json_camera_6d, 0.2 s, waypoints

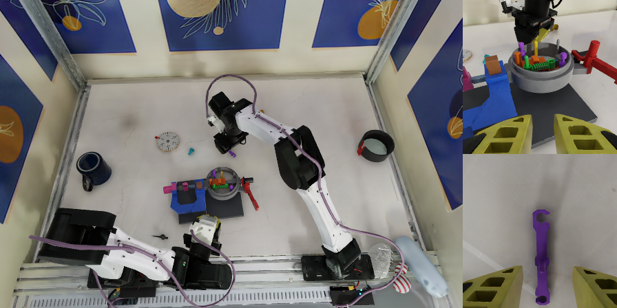R -11 -30 1122, -12 36 93, 76 -57 32, 35. L -58 184 905, 23 -69 69, 97 21 -12, 15. Camera 977, -1 -51 -86
{"right": {"position": [-0.011, -0.030, 1.122], "rotation": [-0.641, -0.741, 0.201, 0.758, -0.569, 0.319], "gripper": 0.035}, "left": {"position": [-0.058, 0.184, 0.905], "rotation": [0.057, -0.695, -0.716, 0.970, 0.207, -0.124], "gripper": 0.015}}

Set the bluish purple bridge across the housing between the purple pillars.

{"right": {"position": [-0.014, -0.021, 1.132], "rotation": [-0.653, -0.732, 0.195, 0.747, -0.577, 0.330], "gripper": 0.036}, "left": {"position": [-0.058, 0.184, 0.905], "rotation": [0.057, -0.695, -0.716, 0.971, 0.207, -0.124], "gripper": 0.016}}
